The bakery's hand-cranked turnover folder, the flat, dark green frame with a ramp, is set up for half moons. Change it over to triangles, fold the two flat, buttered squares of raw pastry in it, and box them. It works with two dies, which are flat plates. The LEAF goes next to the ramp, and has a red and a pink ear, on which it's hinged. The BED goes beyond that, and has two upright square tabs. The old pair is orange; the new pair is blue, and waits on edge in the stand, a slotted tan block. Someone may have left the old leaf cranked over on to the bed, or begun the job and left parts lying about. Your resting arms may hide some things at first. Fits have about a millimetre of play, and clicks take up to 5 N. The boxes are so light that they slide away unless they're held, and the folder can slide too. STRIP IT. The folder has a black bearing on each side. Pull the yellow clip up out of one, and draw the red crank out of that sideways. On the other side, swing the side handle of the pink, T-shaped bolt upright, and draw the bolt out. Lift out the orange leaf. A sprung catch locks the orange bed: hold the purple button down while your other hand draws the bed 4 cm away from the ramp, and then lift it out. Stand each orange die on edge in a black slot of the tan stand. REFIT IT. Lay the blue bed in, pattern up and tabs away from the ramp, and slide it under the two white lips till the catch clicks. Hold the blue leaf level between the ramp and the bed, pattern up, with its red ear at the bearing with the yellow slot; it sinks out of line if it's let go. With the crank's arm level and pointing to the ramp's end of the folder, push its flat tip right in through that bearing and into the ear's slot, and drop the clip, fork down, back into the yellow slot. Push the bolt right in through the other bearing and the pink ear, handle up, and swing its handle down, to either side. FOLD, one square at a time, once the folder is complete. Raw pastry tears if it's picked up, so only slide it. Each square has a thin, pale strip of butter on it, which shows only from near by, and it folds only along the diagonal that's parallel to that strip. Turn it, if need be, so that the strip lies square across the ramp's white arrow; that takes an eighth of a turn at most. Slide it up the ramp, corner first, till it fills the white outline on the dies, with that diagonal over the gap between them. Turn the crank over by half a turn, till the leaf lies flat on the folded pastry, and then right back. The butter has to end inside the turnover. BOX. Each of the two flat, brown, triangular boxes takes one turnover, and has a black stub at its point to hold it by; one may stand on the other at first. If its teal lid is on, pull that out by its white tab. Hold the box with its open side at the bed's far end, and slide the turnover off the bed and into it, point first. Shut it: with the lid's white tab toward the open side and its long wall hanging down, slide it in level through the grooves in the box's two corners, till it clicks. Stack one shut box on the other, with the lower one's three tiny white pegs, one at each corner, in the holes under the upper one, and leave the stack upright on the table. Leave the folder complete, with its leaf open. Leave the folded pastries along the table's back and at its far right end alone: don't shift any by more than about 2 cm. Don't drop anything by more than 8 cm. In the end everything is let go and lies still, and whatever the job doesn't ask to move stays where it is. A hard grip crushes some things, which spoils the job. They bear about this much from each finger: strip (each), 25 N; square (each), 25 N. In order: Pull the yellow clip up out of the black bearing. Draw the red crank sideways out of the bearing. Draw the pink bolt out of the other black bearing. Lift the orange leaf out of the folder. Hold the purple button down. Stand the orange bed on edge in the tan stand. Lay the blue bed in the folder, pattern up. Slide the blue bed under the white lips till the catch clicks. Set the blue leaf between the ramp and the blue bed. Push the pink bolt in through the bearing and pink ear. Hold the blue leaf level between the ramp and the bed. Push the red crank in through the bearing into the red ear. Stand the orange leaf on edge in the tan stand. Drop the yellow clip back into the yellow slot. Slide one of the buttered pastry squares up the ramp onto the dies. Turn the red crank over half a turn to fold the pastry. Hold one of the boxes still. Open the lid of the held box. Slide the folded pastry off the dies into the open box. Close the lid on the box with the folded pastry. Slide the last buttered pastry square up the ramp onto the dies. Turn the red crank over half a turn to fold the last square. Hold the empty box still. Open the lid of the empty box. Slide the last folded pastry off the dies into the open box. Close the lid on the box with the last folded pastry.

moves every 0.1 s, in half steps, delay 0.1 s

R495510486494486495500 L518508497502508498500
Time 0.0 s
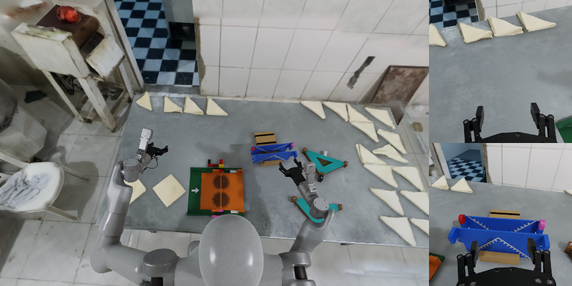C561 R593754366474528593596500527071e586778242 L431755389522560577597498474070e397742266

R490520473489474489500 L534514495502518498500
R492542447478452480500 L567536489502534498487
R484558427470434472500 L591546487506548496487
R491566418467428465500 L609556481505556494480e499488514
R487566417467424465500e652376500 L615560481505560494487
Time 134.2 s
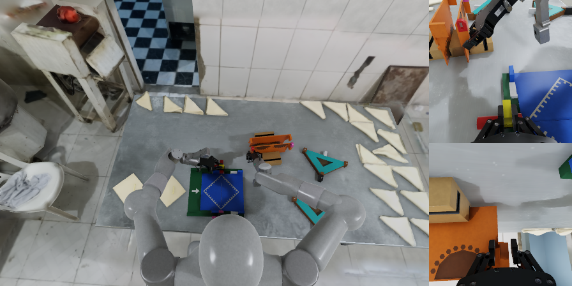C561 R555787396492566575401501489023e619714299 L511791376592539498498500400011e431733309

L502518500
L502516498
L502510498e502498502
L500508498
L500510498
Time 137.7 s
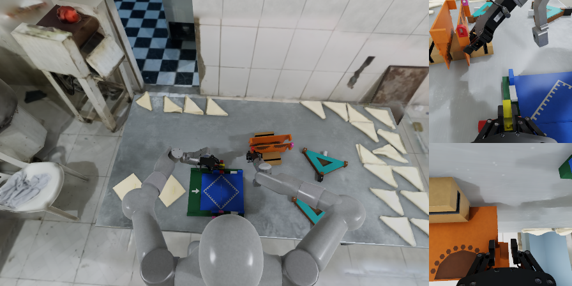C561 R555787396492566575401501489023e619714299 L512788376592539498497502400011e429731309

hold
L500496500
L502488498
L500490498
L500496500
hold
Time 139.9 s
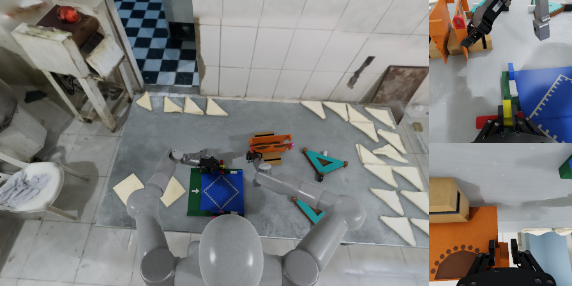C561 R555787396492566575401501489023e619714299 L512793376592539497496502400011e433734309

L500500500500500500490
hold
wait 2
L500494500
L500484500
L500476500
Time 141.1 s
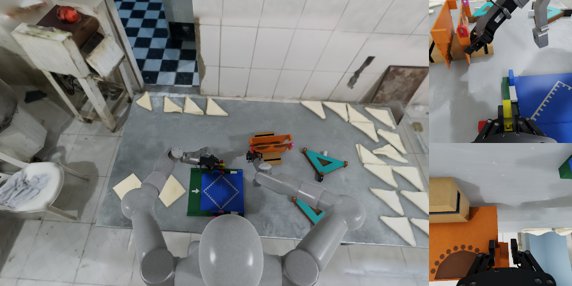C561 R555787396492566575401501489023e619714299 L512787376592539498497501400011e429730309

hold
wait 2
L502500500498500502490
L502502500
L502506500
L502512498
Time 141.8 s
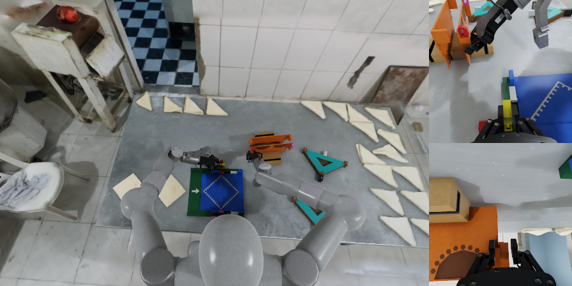C561 R555787396492566575401501489023e619714299 L512787376592540498498501400011e429730309

L500516498
L500518498
L500520498
L502526498
L500500500500500500490
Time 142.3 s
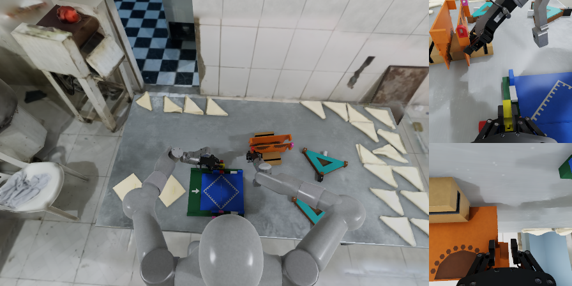C561 R555787396492566575401501489023e619714299 L512788376592539498496502400011e430731309

hold
hold
hold
hold
L500494500
L502488498
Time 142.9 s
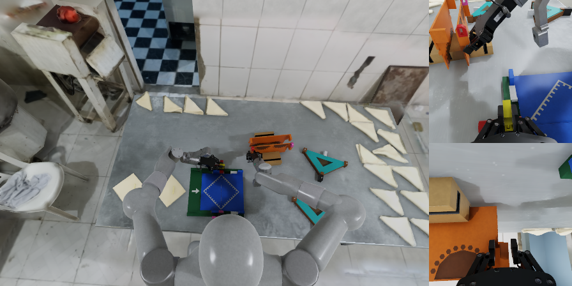C561 R555787396492566575401501489023e619714299 L512788376592539498497502400011e430731309

L500490498
L500496500
hold
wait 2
L498498500498498496490
L494498500499498492490
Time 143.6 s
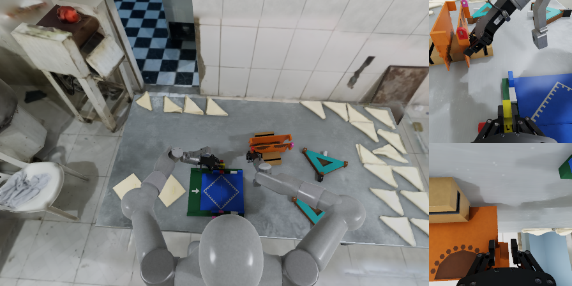C561 R555787396492566575401501489023e619714299 L512787376592539498497502400011e429730309

L494500500500498494490
L496504500500498496490
L498504500
L498510498
L502512498
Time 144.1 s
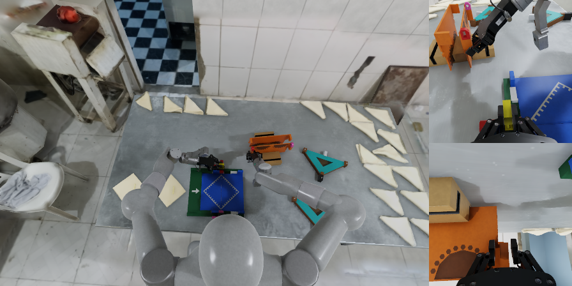C561 R555787396492566575401501489023e619714299 L511787376593536499498502400011e429732309

L502514498
L500516498
L498516498
L500516498
L500516500
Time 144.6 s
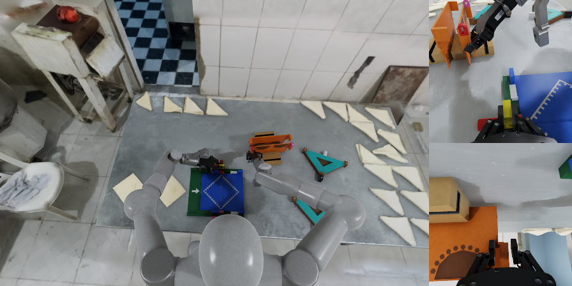C561 R555787396492566575401501489023e619714299 L512790376593536499498502400011e431733309

L500516500
L500514500
L500508498
hold
hold
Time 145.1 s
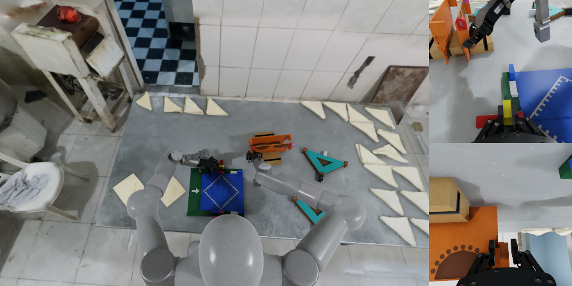C561 R555787396492566575401501489023e619714299 L512793376593536499498502400011e433735309

hold
L500502500498500498521
L500502500498500498521
L500500500500500500518
L500498500500500500505
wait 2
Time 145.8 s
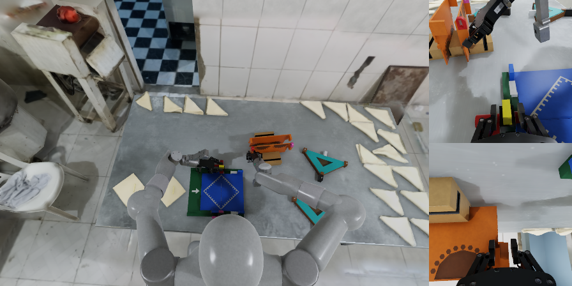C561 R555787396492566575401501489023e619714299 L511793376594535499498501400031e433735309

hold
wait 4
R501486486 L482490499
R502474470 L464482501
R503468468500502502500 L450478500
R504470472 L450478498500500504500
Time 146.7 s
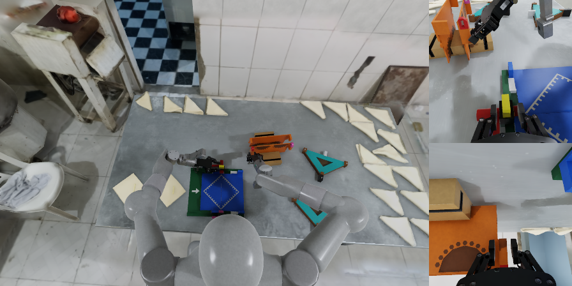C561 R555785391493567574401501489023e621713297 L507791376594535498498501400031e430734308

R500480480495506508500 L447488490501500512505
R497488486489510515500 L445498484502500520505
R491494489478518528496 L415506471503500534513
R489502487467524537500 L390506461502502544510
R487504489458532548492 L372504456502502552517
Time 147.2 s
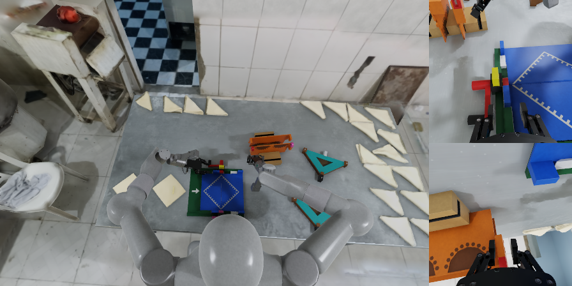C561 R554782386488575565401484501022e623712294 L490791371585553498497501400041e416724303

R485510487452538554493 L370506454502500554512
R483510487452540554491 L368504455504500554518
R485512485452538554494e496532500 L368504455504502554512
R485512485450538554494e498538498 L370504454502502554511
R486518481448538554500 L370504452502500554505
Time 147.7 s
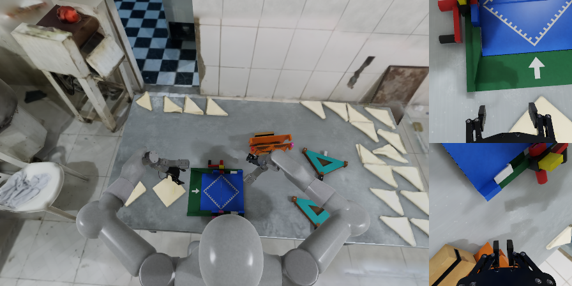C561 R549784381464586536427450546010e622716295 L455794359549587499496501400066e401708291

R484520481448538554500 L374504452502500552500
R485518483450540554500 L376504452502502550500
R485518483450540554494 L401504462501502540500
R486520481448538554494 L425504470501500532500
R488522481448538554500 L456502481500500520500
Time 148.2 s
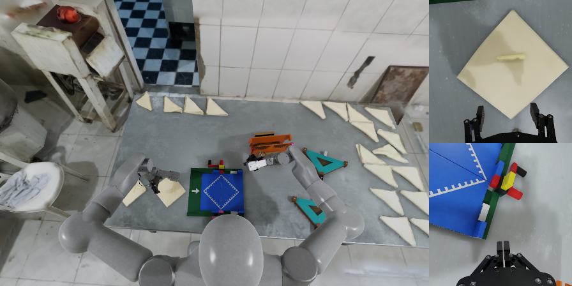C561 R543786376431571517476456587001e622724293 L425795349507600500495500400069e395700281

R486522481446538555500 L477502488501502510500
R486524481452534550500e498558474 L490500495
R486522481457532544500e498556470 L498500496
R491520483470520531500
R497516488483510515500
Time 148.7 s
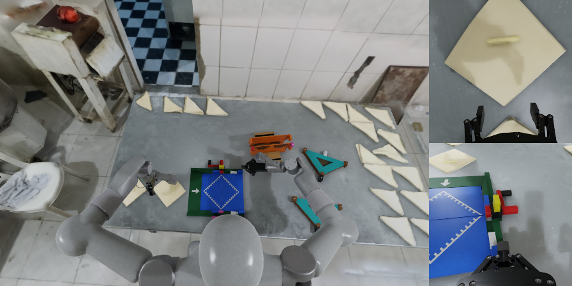C561 R540789373411541518517494598000e622735288 L421795347500600500495500400069e394699279

R498504496493506507500
hold
hold
hold
hold
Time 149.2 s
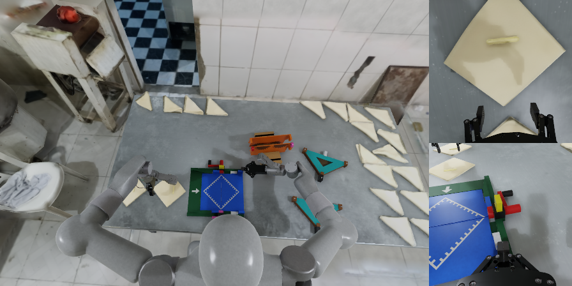C561 R539790372410538519521500598000e622737286 L421795347500600500495500400069e394700279

L496514500500496500500
L494528500500492500500
L496538498498492500500
L498540498
L498532496
L498526496
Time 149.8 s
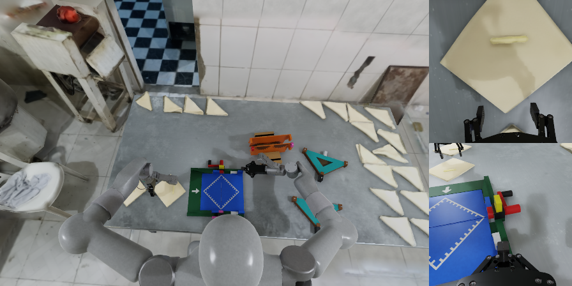C561 R539790372410538519521500598000e622737286 L420802347500600501499501400069e394701280

L502514498
L502506498
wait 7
L500502500
L500504500
L500506500
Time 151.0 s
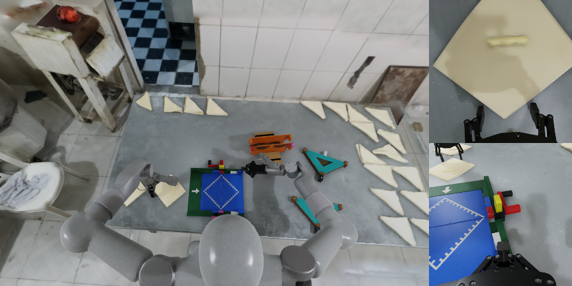C561 R539790372410538519521500598000e622737286 L419804347500600500499500400069e395702281

L500506500
L500506500
L500506500
L500506500
L500506500
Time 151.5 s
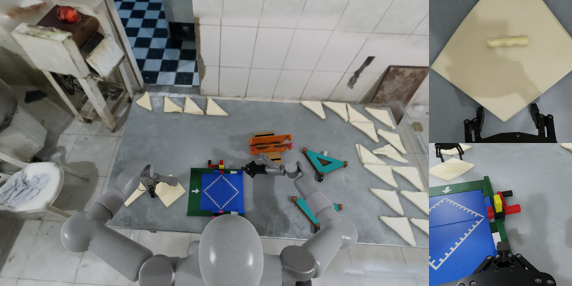C561 R539790372410538519521500598000e622737286 L420806347500600500499500400069e395703282

L500500500
hold
L500498500
L498496500
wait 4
L506496500
L510496499
L518496499
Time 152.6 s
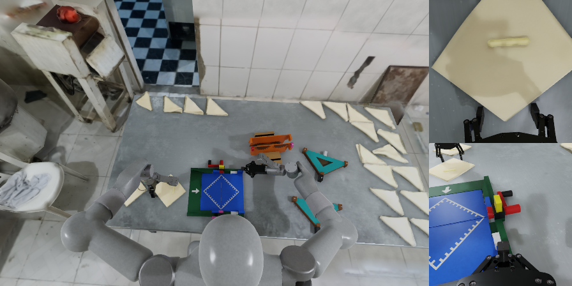C561 R539790372410538519521500598000e622737286 L420805347500600500499500400070e395703282

L522498500
L526498502
L528498502
L536500499
L544500498
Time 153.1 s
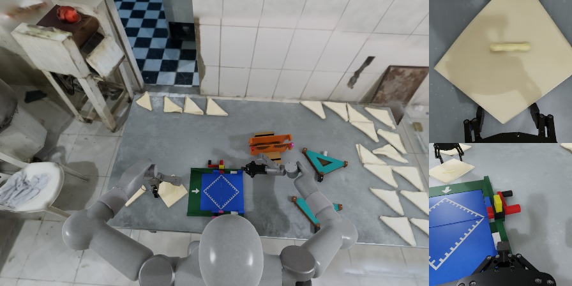C561 R539790372410538519521500598000e622737286 L425805347500600500499500400070e396702283

L550502498
L550502498
L550502498
L550502496
L550500496
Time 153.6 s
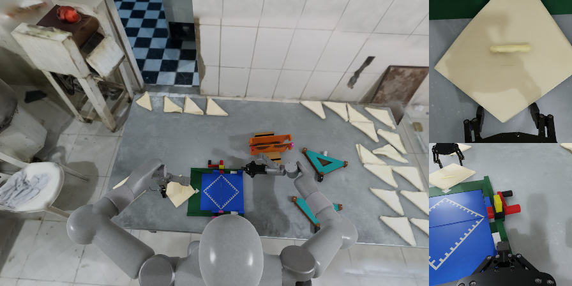C561 R539790372410538519521500598000e622737286 L436805347500600500500500400070e399702288

L550500496
L550502498
L550502498
L550502496
L550502496
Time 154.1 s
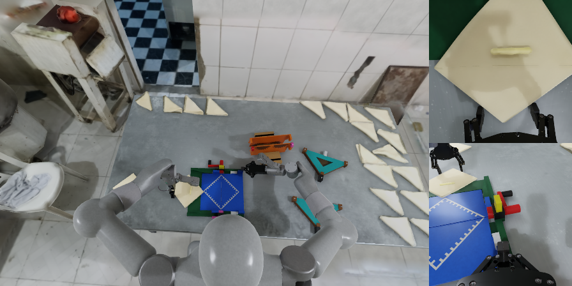C561 R539790372410538519521500598000e622737286 L447805346500600500500500400070e402703292

L550502496
L552502496
L544502494
L534502495
L518502497
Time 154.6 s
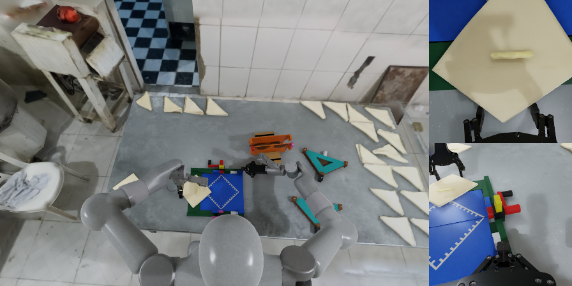C561 R539790372410538519521500598000e622737286 L458805346500600500499500400070e407704297

L510502497
L504502498
L504502498
L504500498
L504500498
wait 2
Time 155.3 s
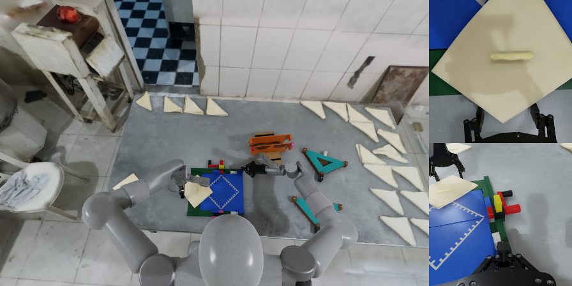C561 R539790372410538519521500598000e622737286 L459805346500600500499500400070e407704298

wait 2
L510502499500502500500
L518502501
L526502500
L526500498
L526498500
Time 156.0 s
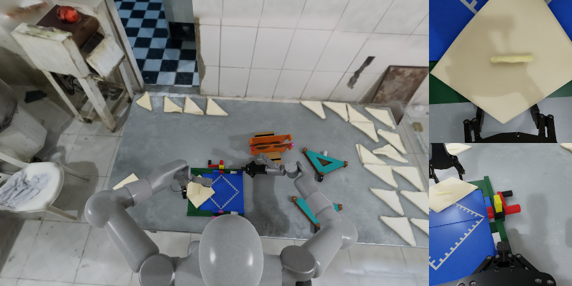C561 R539790372410538519521500598000e622737286 L463805346500600500498500400070e409704300

L526498500
L524498500
L522496500
L522496500
L524496502
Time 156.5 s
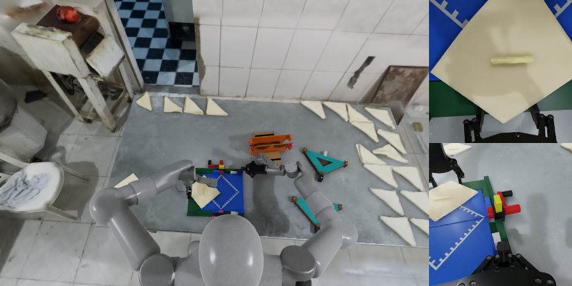C561 R539790372410538519521500598000e622737286 L469804345500600500498500400070e412705302

L524496502
L524496502
L522496502
L522496502
L522498504
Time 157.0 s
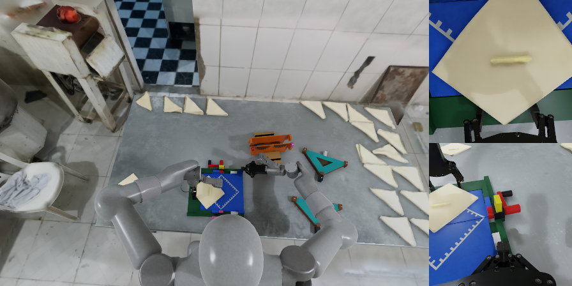C561 R539790372410538519521500598000e622737286 L476804344500600500498500400070e416706305

L522498504
L522498502
L522498502502498502500
L522498502e521492512
L522498502e521490512
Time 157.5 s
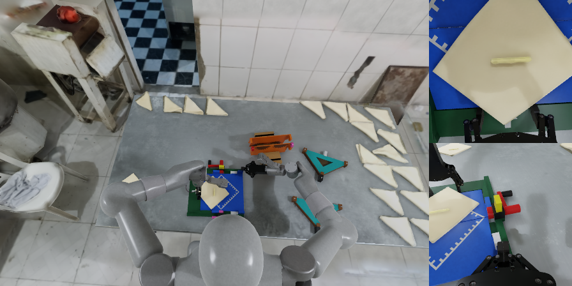C561 R539790372410538519521500598000e622737286 L482803344500600500499500400070e420706308

L520498504
L520500504
L522498504
L522500504500498500500
L522500504
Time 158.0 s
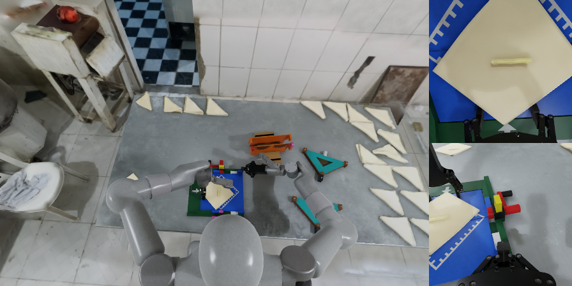C561 R539790372410538519521500598000e622737286 L488803343499600500498500400070e425706310

L522500504e523488510
L520500502e523484510
L518498505
L508498505
L502498506
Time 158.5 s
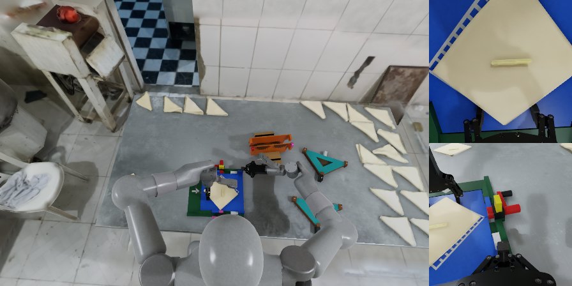C561 R539790372410538519521500598000e622737286 L493803343499600500499500400070e429705312

L498498506
L498498506
L498500504
L498500504
hold
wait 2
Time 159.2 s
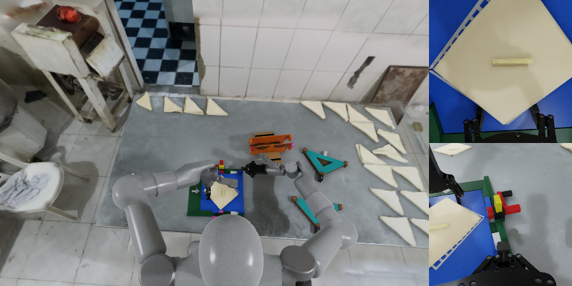C561 R539790372410538519521500598000e622737286 L493803344499600500499500400070e430705313

hold
L500490500
L500478500
L504476498
L508482497
L518492495500502500484e518480505
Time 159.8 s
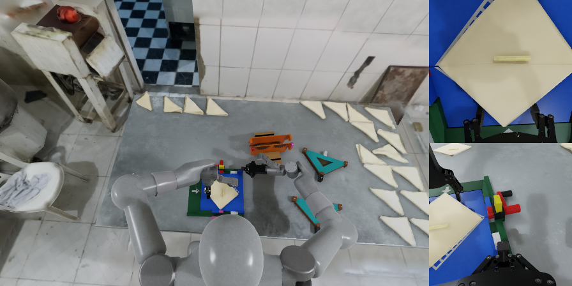C561 R539790372410538519521500598000e622737286 L494800344499600501499501400070e430703313

L528496494500502500484e527480508
L536500495500506500466
L544504492500506500473
L545506490500506500463
L541506491500504500475e541494511
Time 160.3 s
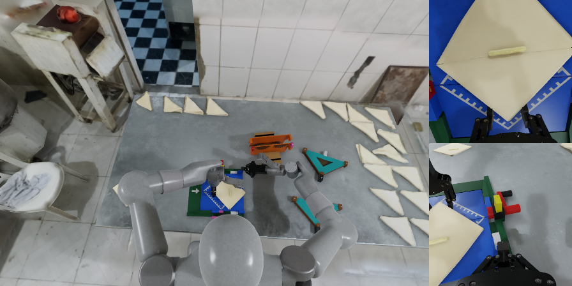C561 R539790372410538519521500598000e622737286 L502799343500600501496501400040e436701315

L532510493498502500478e535490507
L522510498500502500479
L516508499500500500480
L516506495500500500481
L518504495500500500482e524488504
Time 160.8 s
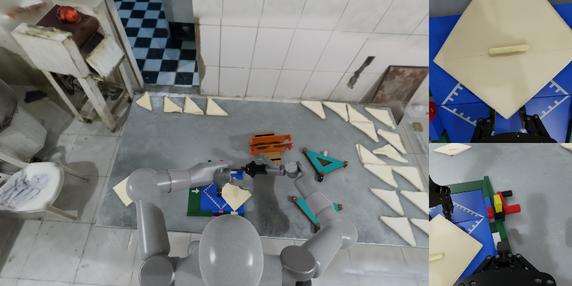C561 R539790372410538519521500598000e622737286 L508801343500600501495501400034e443701316

L520502494498500500483e528482504
L518498501
L520500498
L520500496
L520502494
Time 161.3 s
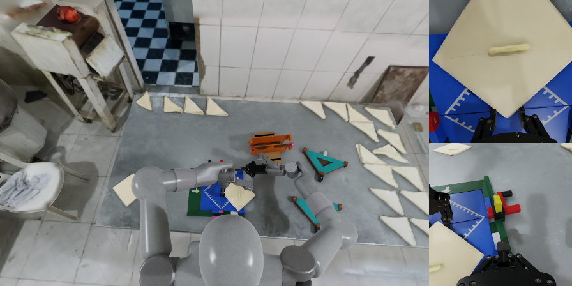C561 R539790372410538519521500598000e622737286 L513801342500600501495501400031e448699317

L512502495e516490501
L504502496e510488499
L498498500500502500487
L498500500500500500487
L498500498500500500488
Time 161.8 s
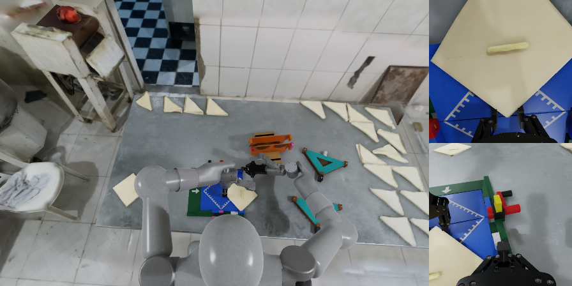C561 R539790372410538519521500598000e622737286 L515802342500600501494501400029e451698317

hold
hold
hold
hold
L500500500500500500523
L500500500500500500523
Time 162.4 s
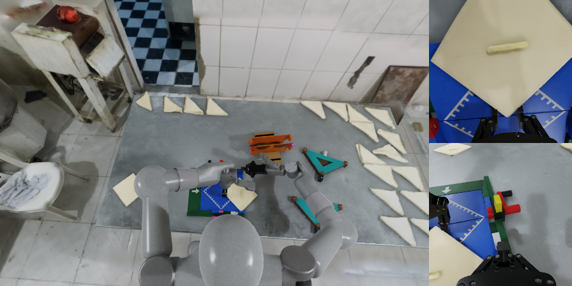C561 R539790372410538519521500598000e622737286 L515802342500600501494501400029e450698317

L500500500500500500518
hold
hold
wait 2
L488500501
L474500500
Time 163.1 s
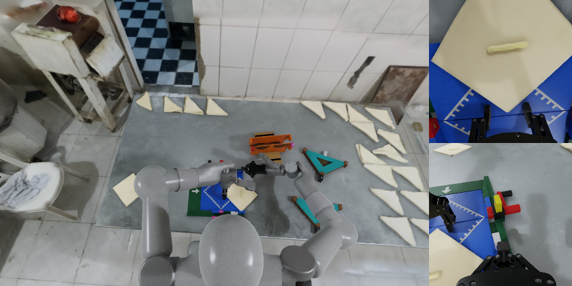C561 R539790372410538519521500598000e622737286 L515802341500600501494501400049e450698317

L470498502
L472496502
L470488502e483472491
L464480501e481462489
L442470507502500496500
